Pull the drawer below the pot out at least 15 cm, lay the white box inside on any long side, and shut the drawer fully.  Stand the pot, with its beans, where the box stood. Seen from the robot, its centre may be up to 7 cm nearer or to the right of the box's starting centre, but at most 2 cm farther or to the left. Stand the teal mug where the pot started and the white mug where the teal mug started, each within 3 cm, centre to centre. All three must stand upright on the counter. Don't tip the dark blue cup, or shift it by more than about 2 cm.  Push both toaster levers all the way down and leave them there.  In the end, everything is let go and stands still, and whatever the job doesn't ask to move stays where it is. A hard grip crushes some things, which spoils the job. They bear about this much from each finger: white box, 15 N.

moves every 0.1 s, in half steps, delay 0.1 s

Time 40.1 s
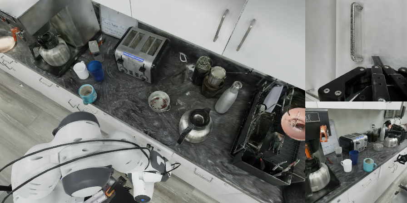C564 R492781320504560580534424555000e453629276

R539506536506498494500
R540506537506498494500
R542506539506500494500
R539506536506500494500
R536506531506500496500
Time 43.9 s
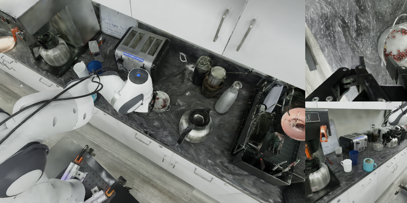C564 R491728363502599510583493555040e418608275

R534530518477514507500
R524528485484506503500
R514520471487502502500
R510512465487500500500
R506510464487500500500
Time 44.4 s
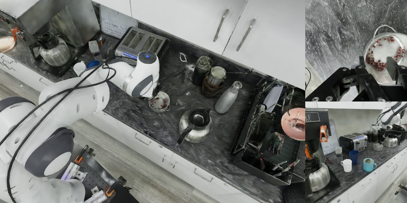C564 R494731369500600504587498550040e426614282

R506508470489500501500
R503506480494500500500
R501504492
hold
hold
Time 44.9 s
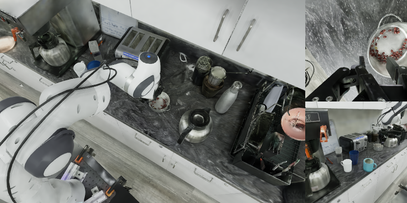C564 R495731365500600500587500550040e427614283

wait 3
R499524502
R500546500
R502562501
R504570501
R503570503
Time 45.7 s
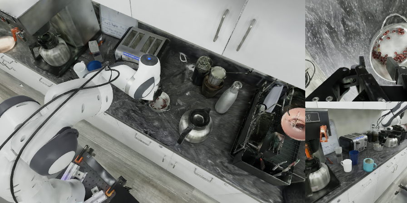C564 R495738365499600499587502550040e429616284

R503566503
R503558503
R504552501
R504534501503500497460
R504518501503500497460
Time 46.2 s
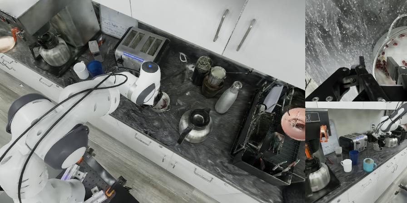C564 R495749365498600498587502550037e433619287

R504506501503500497463
R504498501503500497473
R504498501503500497483
R504498501503500497492
hold
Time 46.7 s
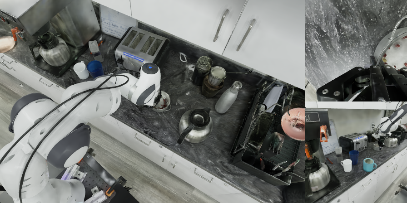C564 R496749366499600499587501550004e434620288

R499502496
R497502495
R496502494
R496502494
R496502494
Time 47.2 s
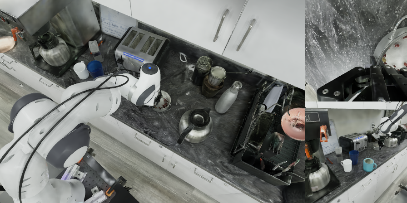C564 R496749366500600500587500550004e433620288

R496502494
R496478494
R496452494
R496442494
R496434499
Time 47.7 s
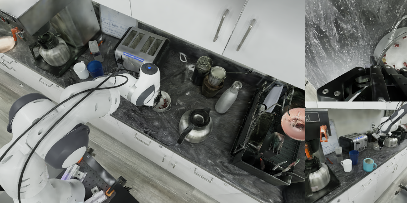C564 R496748365500600499587500550004e433619287

R499444502
R498456506
R498470506
R497478508
R497480508
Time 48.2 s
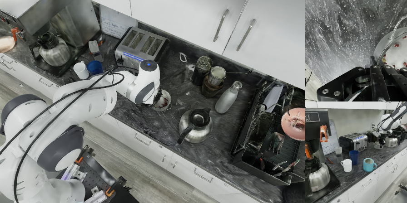C564 R496743364501600499587500550004e430617286

R497478508
R499478510
R499482510
R499488508
R502496507
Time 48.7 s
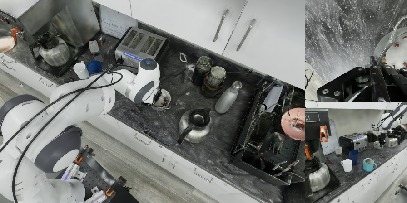C564 R495741365500600499587500549004e430616285

R503502503
R504504501
R504504501
R504504501
R503506503
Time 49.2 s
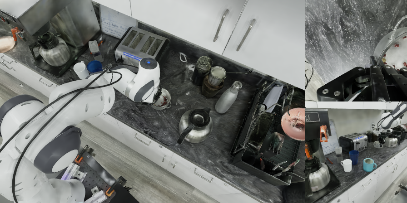C564 R495740365500600500587500550004e429616285

R503506503
R501506503
R501504503
hold
hold
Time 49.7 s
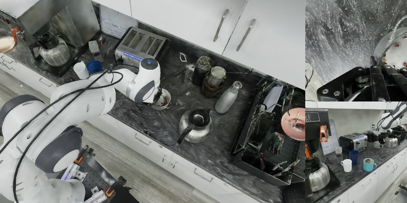C564 R495741365499600500587501550004e430616285

hold
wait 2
R470500515
R437500532501500498496
R397500550
R366500561502504494496
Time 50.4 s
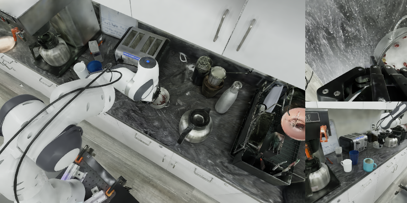C564 R490741369499600500586501552004e428616286

R350498564503504492496
R347494560503506491496
R351492554501506490497
R359492550502506488496
R366492548502504488496
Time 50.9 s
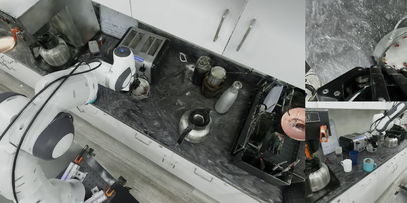C564 R461741384498600501586501551004e422615290

R370494549502504488496
R396506539504504489496
R420518530504504489496
R460530514503506491496
R486538504503506492496
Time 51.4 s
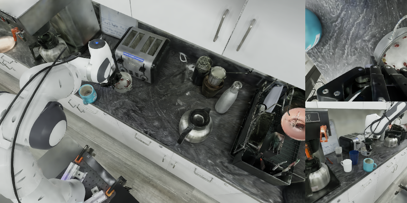C564 R440742393500600501586499552004e417615293

R503538499503504492496
R509536497503504492496
R509528497503504492496
R508522496503504492496
R505514497503504492496
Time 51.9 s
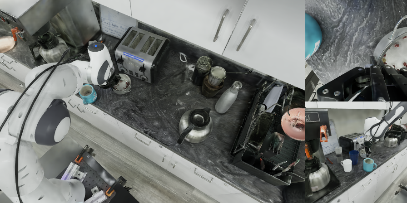C564 R440748393500600501586499551004e418617296

R505508497503504492496
R504506499503504492496
R504504499503504491496
R504504499503504491496
R504504499504502493496
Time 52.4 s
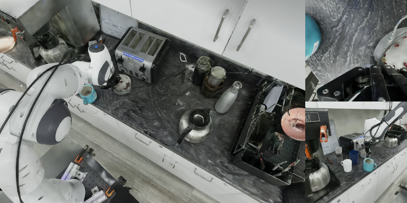C564 R440748393501600501586498551004e418617296

R501504496502502494496
R502504494
R502500494
R501498496
R501496498
